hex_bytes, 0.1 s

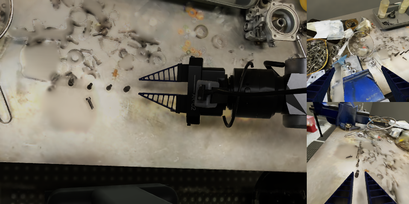R 157 663 113, -94 34 6, -1 -19 98, 25. L -226 488 78, 27 58 77, 94 2 -35, 103. Camera 716, 25 96 12, 97 -26 0

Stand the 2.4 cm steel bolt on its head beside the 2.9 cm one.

8227F8825809796732BF8800800800800800800000
